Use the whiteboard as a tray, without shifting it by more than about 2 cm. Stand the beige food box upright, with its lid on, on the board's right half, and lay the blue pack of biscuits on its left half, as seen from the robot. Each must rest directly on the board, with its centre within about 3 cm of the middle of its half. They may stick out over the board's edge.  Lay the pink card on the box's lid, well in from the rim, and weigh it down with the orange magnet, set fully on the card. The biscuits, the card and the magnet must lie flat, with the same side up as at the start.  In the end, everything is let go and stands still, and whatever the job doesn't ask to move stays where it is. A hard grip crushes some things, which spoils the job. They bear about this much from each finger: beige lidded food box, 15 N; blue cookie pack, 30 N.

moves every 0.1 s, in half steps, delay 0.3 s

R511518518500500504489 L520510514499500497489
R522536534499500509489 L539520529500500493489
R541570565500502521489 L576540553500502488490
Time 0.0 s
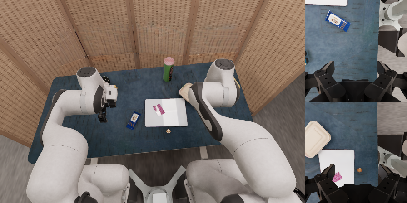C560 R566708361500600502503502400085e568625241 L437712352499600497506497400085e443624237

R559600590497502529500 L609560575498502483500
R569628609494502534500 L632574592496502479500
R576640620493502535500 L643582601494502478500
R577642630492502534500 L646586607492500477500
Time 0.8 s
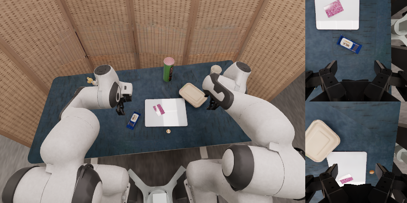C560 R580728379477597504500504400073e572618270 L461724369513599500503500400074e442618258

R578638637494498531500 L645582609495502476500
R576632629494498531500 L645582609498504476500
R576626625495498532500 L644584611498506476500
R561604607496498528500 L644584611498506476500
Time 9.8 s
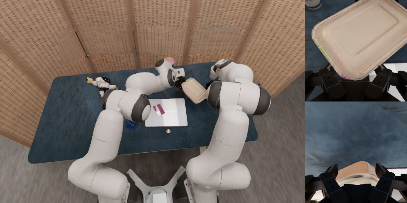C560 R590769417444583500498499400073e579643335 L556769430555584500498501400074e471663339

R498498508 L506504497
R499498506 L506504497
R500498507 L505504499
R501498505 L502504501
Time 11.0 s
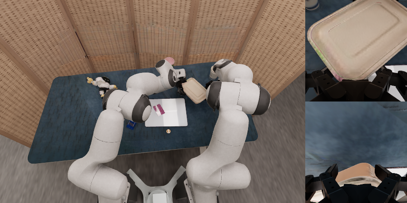C560 R589769417444583500498499400073e579643335 L557770429555583498498499400074e472664339

L499498506
L499498506
L500498504
L501498505
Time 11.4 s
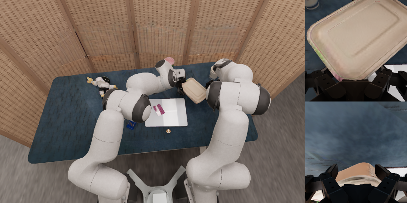C560 R589769418444583500498499400073e579643335 L557770429555583498498499400074e472664339

L502498504
L502498504
hold
hold
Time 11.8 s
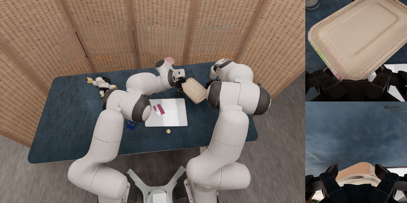C560 R590769418444583501497499400073e579643335 L557770429555583499498500400074e472664339

hold
hold
hold
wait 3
R486502488500502500500 L492500491500504500500
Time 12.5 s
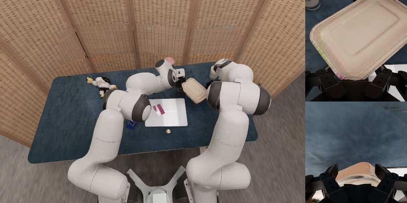C560 R590769418444583501497499400073e579643335 L557770430556583499498500400074e472664339

R477502475500506500500 L482500483500508500500
R456502452500514500500 L465500468500514500500
R439496430500520500500 L447502451497520501500
R419488405500526500500 L427500430496528502500
R402480386500530500500 L413496415496532502500
R392476375500534500500 L403488405495534504500
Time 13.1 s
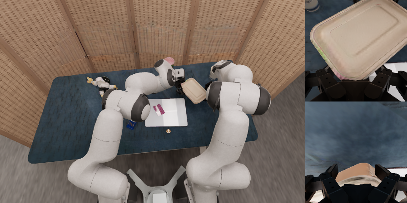C560 R587771416444583503494499400073e578641334 L556770429556583498494502400074e470664340

R389476369500536500500 L398484397497536505500
R390480367498534499500 L398488393497536505500
R391488368498532499500 L398496393496534507500
R406504386501526498500 L409512401498530508500
